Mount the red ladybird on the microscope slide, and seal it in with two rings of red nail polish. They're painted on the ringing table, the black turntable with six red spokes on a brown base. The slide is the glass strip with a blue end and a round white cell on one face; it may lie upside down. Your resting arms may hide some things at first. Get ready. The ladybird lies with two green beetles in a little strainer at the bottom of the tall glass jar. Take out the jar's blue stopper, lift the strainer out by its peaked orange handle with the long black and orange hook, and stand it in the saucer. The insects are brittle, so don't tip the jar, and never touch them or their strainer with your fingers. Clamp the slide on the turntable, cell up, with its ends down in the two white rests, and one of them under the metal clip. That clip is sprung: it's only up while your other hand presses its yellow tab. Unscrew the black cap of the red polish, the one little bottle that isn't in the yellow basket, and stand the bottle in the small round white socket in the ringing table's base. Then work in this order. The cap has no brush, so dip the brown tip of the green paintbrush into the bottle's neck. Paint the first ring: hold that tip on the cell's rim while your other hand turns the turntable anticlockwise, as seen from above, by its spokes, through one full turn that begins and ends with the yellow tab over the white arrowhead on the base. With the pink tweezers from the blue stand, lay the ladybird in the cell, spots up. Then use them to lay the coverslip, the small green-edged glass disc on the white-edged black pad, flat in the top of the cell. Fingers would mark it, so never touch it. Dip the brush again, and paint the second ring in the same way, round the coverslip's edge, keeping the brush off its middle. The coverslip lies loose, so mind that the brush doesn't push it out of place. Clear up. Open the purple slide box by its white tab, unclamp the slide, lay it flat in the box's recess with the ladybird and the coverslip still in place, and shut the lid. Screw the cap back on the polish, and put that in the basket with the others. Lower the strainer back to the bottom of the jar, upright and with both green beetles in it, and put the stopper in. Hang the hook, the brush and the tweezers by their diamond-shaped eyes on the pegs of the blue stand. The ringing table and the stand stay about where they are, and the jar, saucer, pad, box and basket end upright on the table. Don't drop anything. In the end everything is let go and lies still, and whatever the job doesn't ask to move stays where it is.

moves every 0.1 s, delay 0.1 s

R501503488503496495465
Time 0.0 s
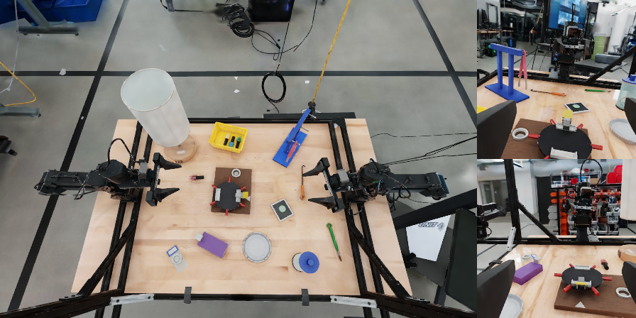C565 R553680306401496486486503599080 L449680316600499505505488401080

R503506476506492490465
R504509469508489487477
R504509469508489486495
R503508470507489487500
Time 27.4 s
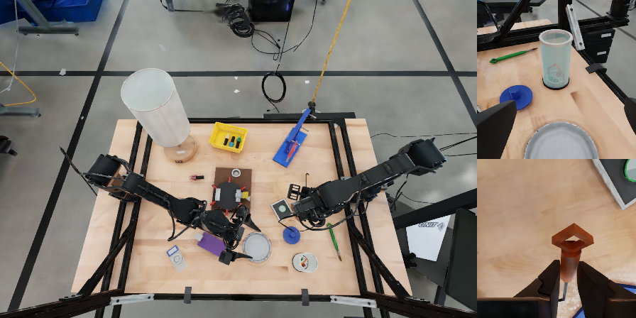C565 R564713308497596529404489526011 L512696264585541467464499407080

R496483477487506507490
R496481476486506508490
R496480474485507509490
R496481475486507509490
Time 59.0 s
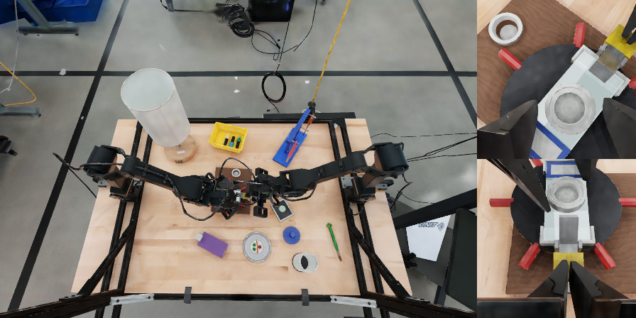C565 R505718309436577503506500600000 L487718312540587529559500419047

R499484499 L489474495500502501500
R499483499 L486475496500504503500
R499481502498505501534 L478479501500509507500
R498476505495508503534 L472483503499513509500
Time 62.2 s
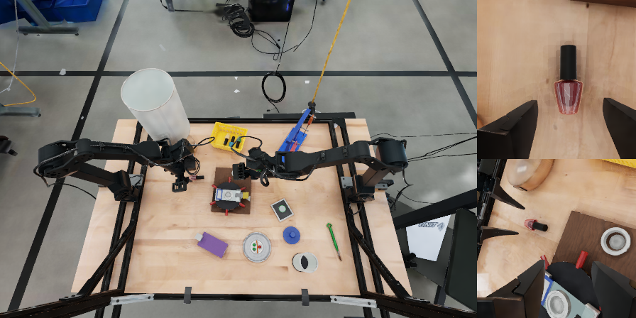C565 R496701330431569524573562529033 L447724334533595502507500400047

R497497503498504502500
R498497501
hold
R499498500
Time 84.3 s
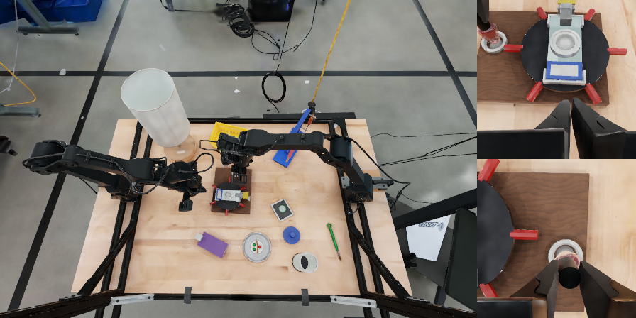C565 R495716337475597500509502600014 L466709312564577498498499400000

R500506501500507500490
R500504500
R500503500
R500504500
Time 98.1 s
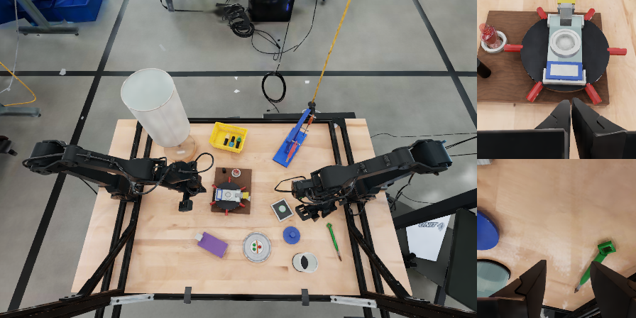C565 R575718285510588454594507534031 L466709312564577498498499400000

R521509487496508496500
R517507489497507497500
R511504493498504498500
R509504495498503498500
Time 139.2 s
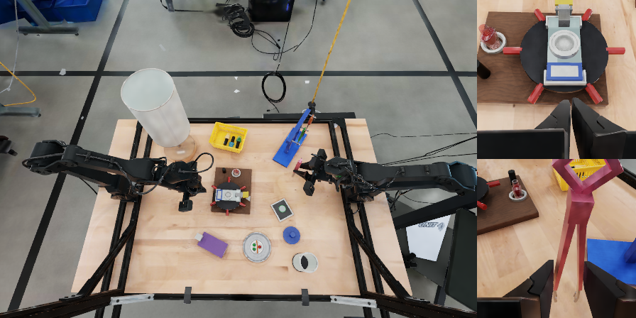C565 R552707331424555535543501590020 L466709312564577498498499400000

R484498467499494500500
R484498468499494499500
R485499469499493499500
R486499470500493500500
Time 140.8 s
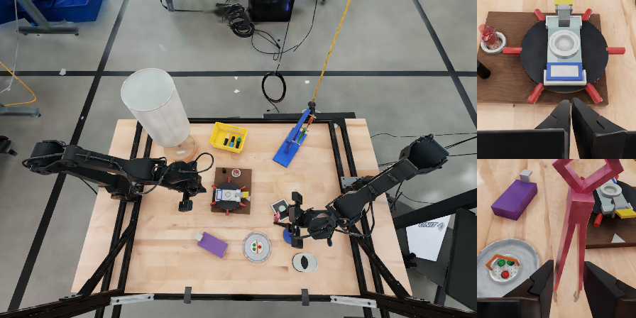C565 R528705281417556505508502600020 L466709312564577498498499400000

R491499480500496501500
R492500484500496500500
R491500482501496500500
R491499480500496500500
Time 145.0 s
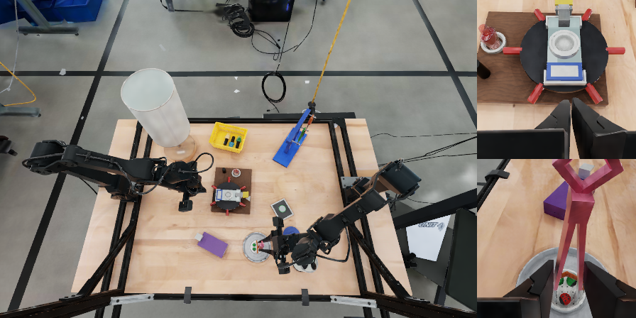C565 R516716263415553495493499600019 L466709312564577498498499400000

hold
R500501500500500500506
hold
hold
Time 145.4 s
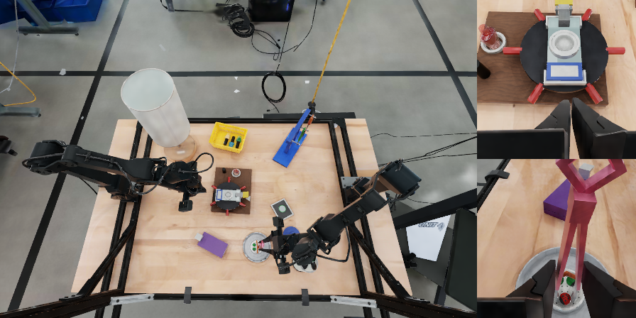C565 R516716263415553495493499600017 L466709312564577498498499400000

hold
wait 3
R500495500
R501490500
R501483500
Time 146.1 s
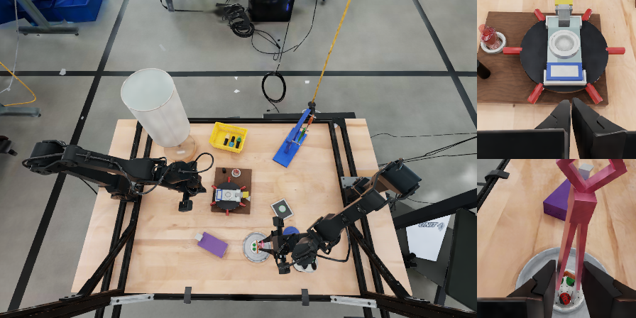C565 R516715263415553495493499600017 L466709312564577498498499400000

R500477500
R499473502
R498471503
R492475513
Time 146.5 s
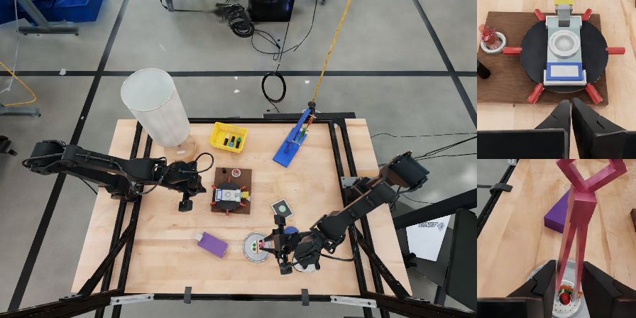C565 R516705263415553495494500600017 L466709312564577498498499400000

R487481522
R483487529
R481490530500501501500
R485494524
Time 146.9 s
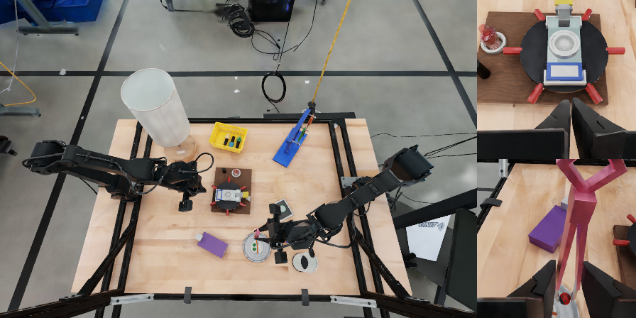C565 R510699274415553495494500600017 L466709312564577498498499400000

R485494524
R482494527
R484495525
R485496524
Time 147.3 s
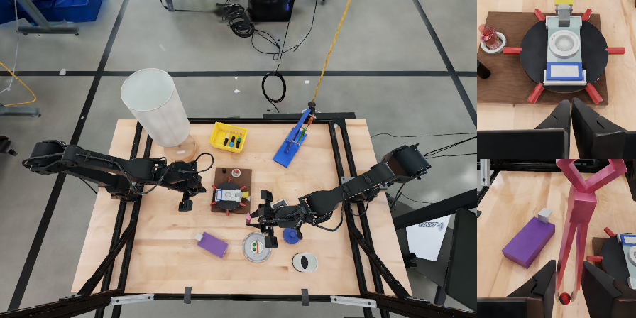C565 R503697284415553496495500600017 L466709312564577498498499400000

R482496527
R484496525500501500500
R485498524
R482499528
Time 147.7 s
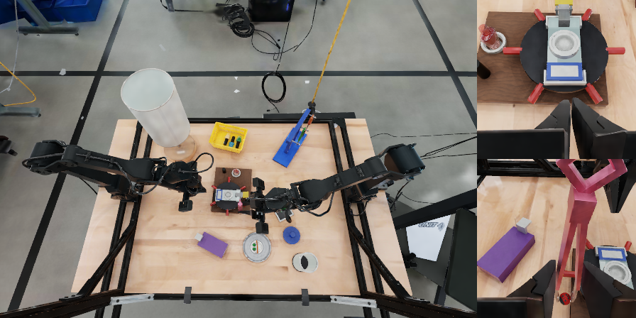C565 R497696294415553497496500600017 L466709312564577498498499400000

R484498525
R485499523500501500500
R486501522
R487502522
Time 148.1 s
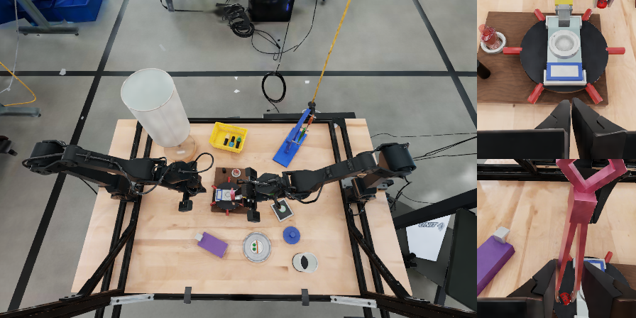C565 R490696304415553498497500600017 L466709312564577498498499400000

R492501512
R494504509
R495505509
R495506510500501501500
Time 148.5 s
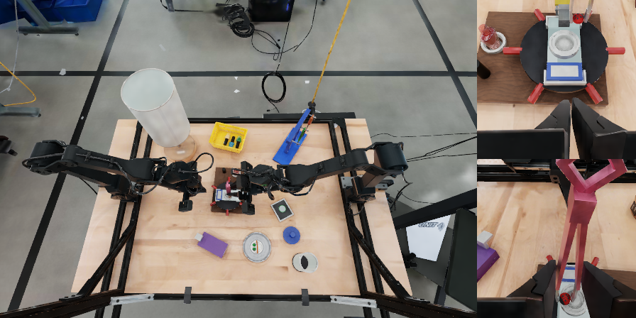C565 R488698309415553497497500600017 L466709312564577498498499400000

R495504507
R498503504
R499504502
R500504500
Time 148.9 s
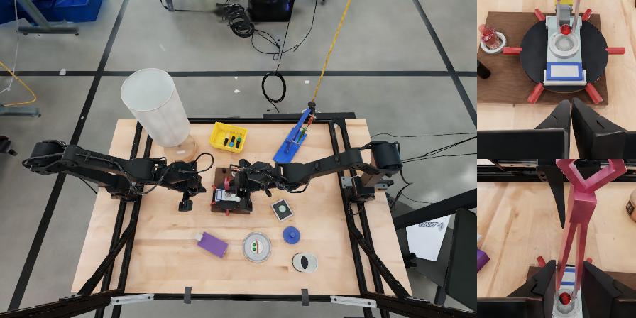C565 R486699311415552498498500600017 L466709312564577498498499400000

R500505500
R500505501
R500505500
R499505500
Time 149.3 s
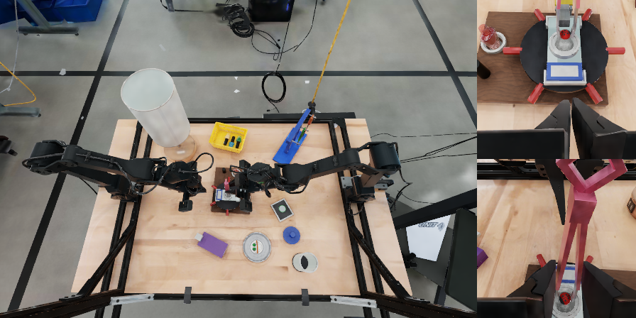C565 R486701311415552498498500600017 L466709312564577498498499400000

R499503500
hold
hold
hold
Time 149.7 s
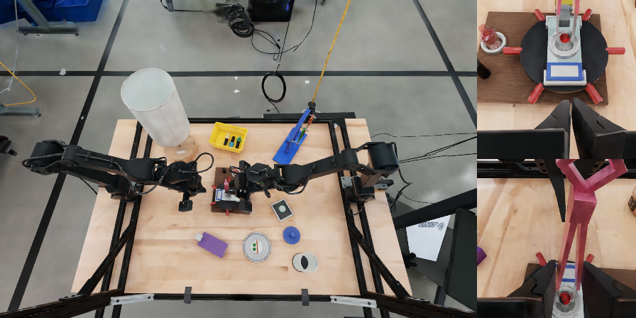C565 R486702311415552498498500600017 L466709312564577498498499400000

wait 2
R500501501
R499502501
R499503500
R499503501
R499502501500500500514
hold
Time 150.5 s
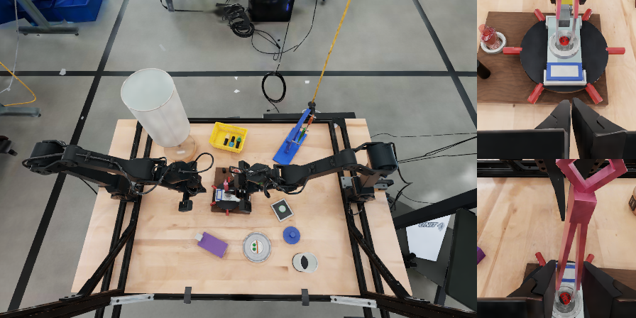C565 R486703311415552498498500600021 L466709312564577498498499400000

R501501500500500499494
R500499500500500500493
R500500500500500500493
R500500501500500500495
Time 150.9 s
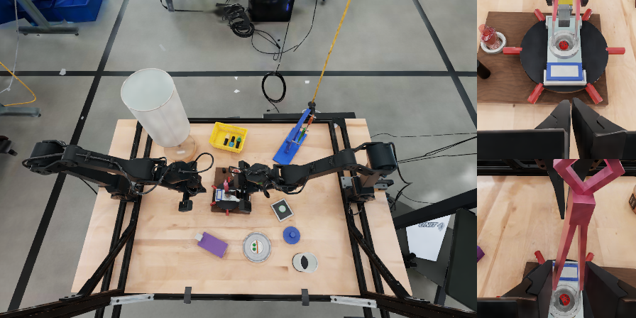C565 R486703311415553498498500600023 L466709312564577498498499400000

R500500500500500500495
hold
hold
hold
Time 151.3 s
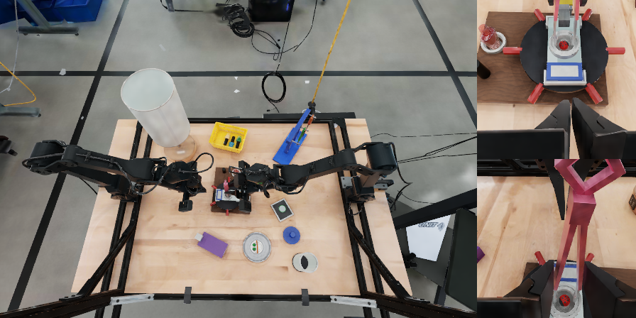C565 R486703311415553498498500600020 L466709312564577498498499400000

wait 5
R500493500
R500486500
R506479501
R513476502500501499500
R525485504500503498500
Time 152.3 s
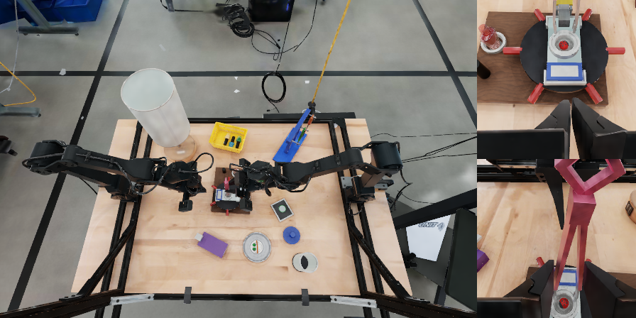C565 R488696311415553498498500600020 L466709312564577498498499400000

R533494503500504498500
R534500503500504498500
R534503500500503498500
R535504498500503499500
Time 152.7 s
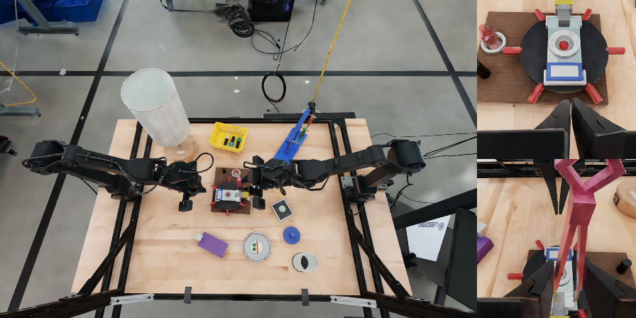C565 R501694312417555502503500600020 L466709312564577498498499400000

R535506497499503499500
R535508496500503500500
R535510494500503500500
R534512492500503500500
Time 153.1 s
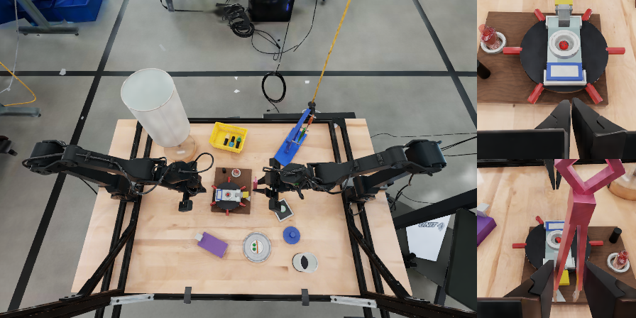C565 R515697310417556505506500600020 L466709312564577498498499400000

R532513491500503500500
R532515490500503500500
R531516490500503500500
R528516489501503501500
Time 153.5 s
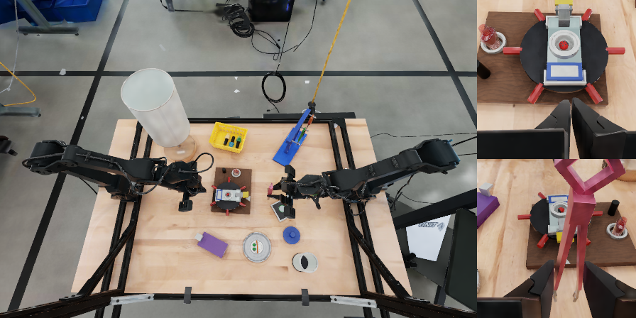C565 R528702306417555509510500599020 L466709312564577498498499400000

R524515489
R520513490500502501500
R516510492
R511507495
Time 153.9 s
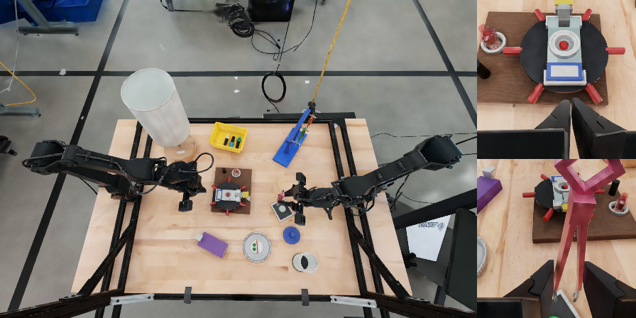C565 R536707302417554511513500599020 L466709312564577498498499400000

R508506496
R508506496500501500500
R507505496
R506505497
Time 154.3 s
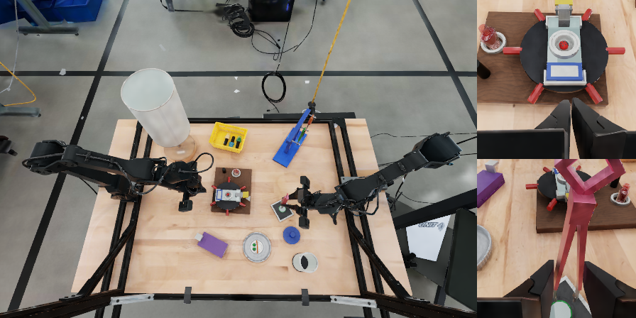C565 R539709300417554512514499599020 L466709312564577498498499400000

R505504498
R504503498
R504503499
R504503498500501500500
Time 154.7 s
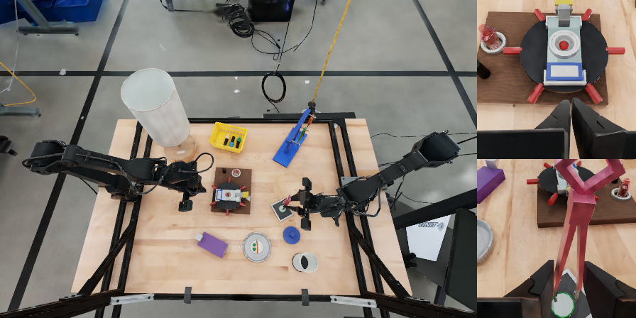C565 R541710299416554512514499599020 L466709312564577498498499400000

R503503498
R503502499
R501501501
hold
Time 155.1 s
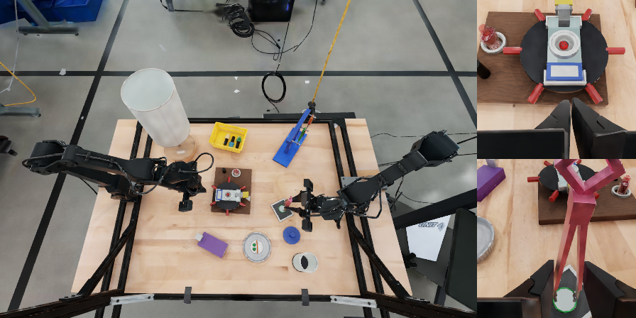C565 R542711299417554513514499599020 L466709312564577498498499400000

hold
hold
hold
R500503500500501500509
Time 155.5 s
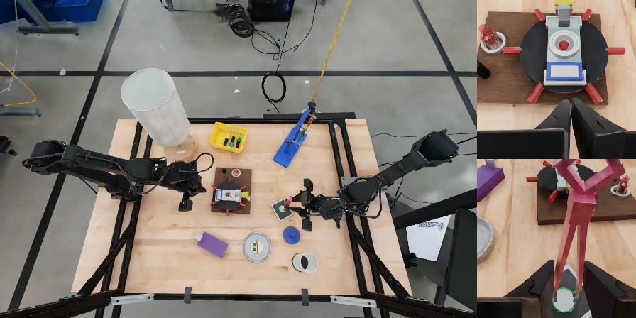C565 R542711299417554513515499599020 L466709312564577498498499400000

R499505500500500500509
R498505501500500501506
R498505501
R499504500
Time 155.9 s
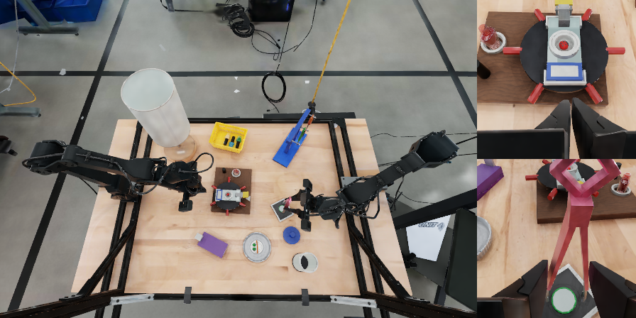C565 R541713299416553513515500599029 L466709312564577498498499400000

R500504500
R499504500
R499503500
R500504500
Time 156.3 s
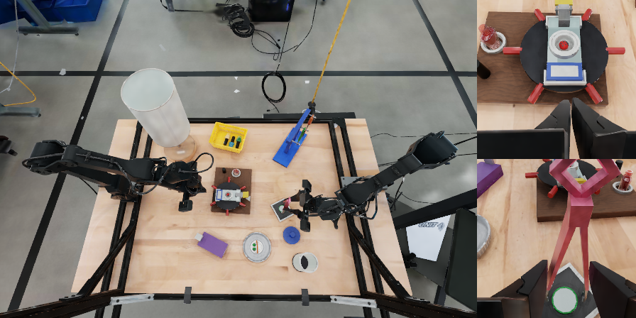C565 R541714299416553513515500599029 L466709312564577498498499400000

R500505500
R500503500
hold
hold
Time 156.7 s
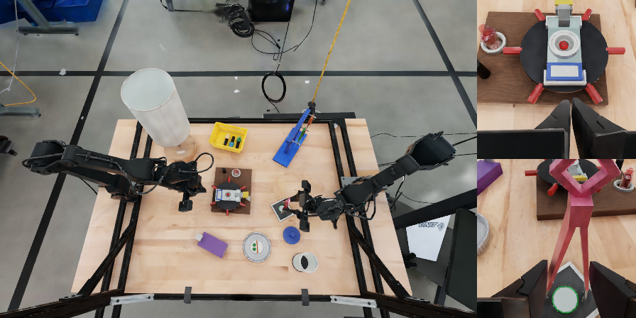C565 R541715299416553513515500599030 L466709312564577498498499400000

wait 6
R500501501
R501501501
hold
hold
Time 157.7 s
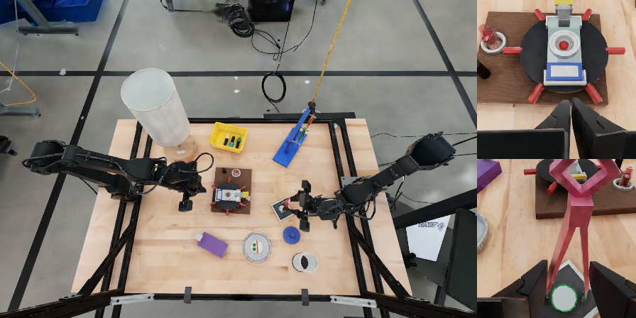C565 R541716300416553513515500599030 L466709312564577498498499400000

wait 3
R500500499500500500494
R500500500500500500494
R500500500500500500495
hold
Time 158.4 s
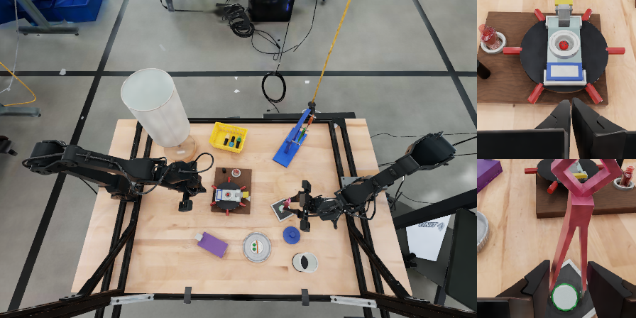C565 R541716300416553513515500599026 L466709312564577498498499400000

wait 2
R500499500
R500498500
R500495500
R500492500
R500490500
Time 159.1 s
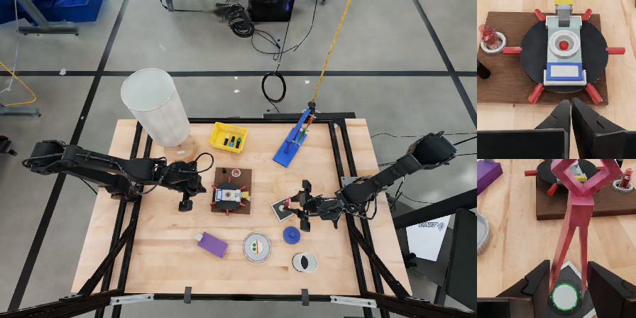C565 R541714299416553513515500599026 L466709312564577498498499400000

R500490500
R500493500
R500498500
hold
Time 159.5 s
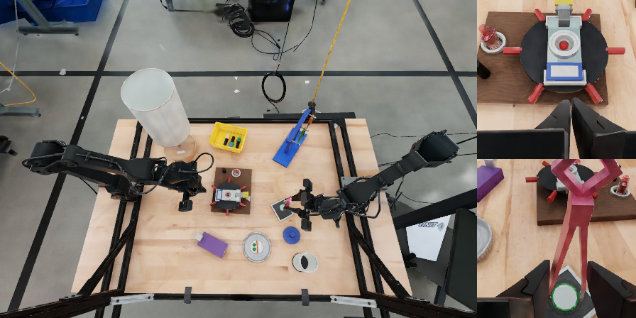C565 R541711299416553513515499599026 L466709312564577498498499400000

hold
hold
hold
R499488500
R498477500
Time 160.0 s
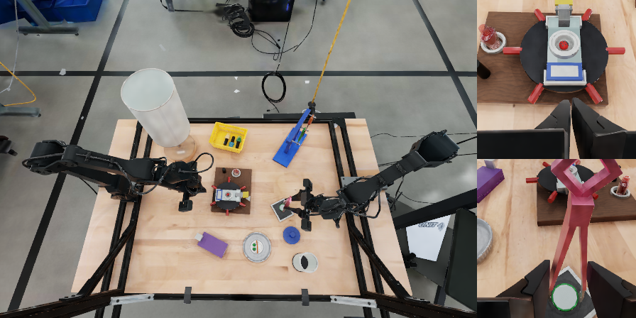C565 R541710299416553513515500599026 L466709312564577498498499400000

R483476498
R471483497500499500500
R476489497
R476492498500498500500
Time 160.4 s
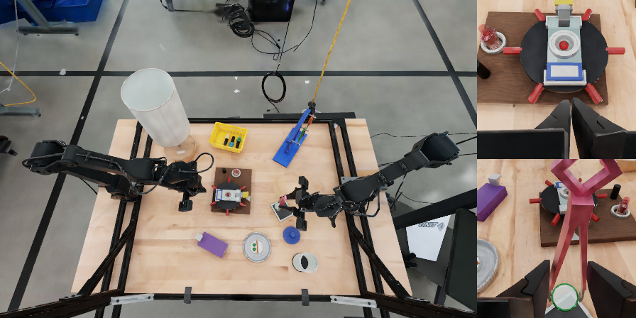C565 R533703298416553512514499599026 L466709312564577498498499400000

R469493498500498500500
R468492498500497501500
R468493498
R466493499500498500500
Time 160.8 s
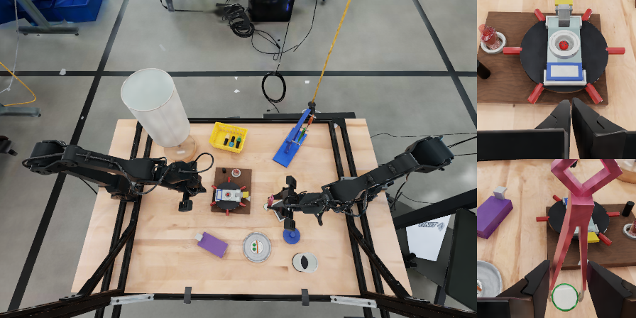C565 R521701298416553510511499599026 L466709312564577498498499400000

R468492499
R469493501500497500500
R466493502500497500500
R469494503500497500500
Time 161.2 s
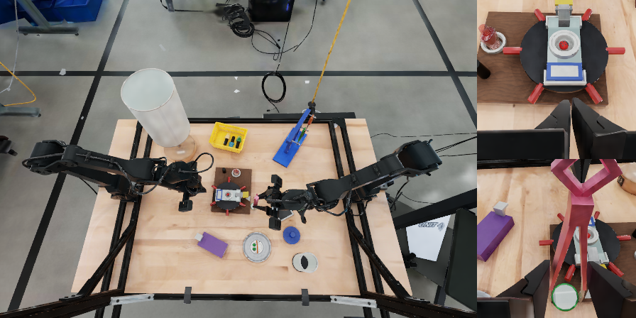C565 R508698298416553507508500600026 L466709312564577498498499400000

R469495506500497500500
R467496510500496500500
R470496509500496500500
R474498513500497500500
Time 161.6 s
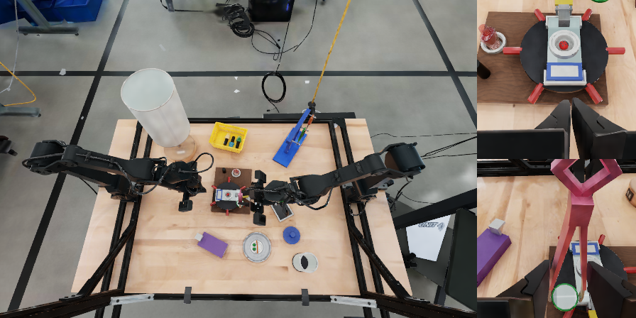C565 R495697301416554503503500600026 L466709312564577498498499400000

R477500516501497500500
R480500518501497500500
R488499510
R493502509500498500500
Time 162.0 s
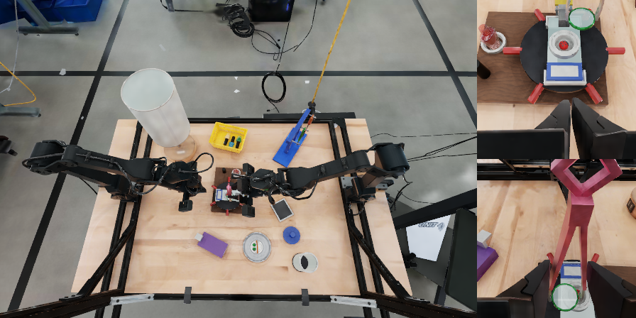C565 R488697307416554500500499600026 L466709312564577498498499400000

R495505509
R495504510
R496502507500499500500
R498504504
